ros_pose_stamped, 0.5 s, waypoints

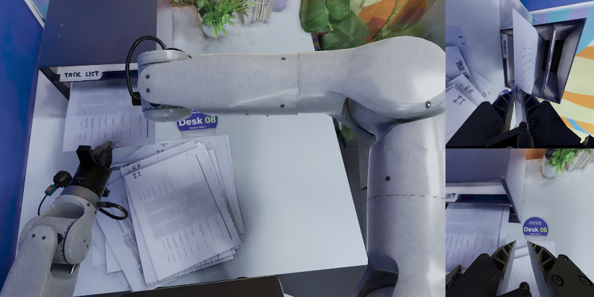R 462 69 218, 42 8 -91, 2 -100 -8, 19. L 389 216 165, 86 -19 -46, 47 -1 88, 9. Camera 95 -14 853, 35 -4 -93, -10 -99 0
right_pose: {position: {x: 0.4619, y: 0.0688, z: 0.2185}, orientation: {x: -0.976, y: 0.000, z: -0.213, w: 0.043}}
right_gripper: {position: 0.0189}
left_pose: {position: {x: 0.3887, y: 0.2162, z: 0.1654}, orientation: {x: 0.642, y: 0.565, z: 0.304, w: 0.418}}
left_gripper: {position: 0.0091}

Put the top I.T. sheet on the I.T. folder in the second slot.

right_pose: {position: {x: 0.3799, y: 0.0082, z: 0.1541}, orientation: {x: -0.978, y: -0.072, z: -0.193, w: 0.034}}
right_gripper: {position: 0.0199}
left_pose: {position: {x: 0.4661, y: 0.2143, z: 0.1604}, orientation: {x: 0.654, y: 0.579, z: 0.281, w: 0.398}}
left_gripper: {position: 0.0000}
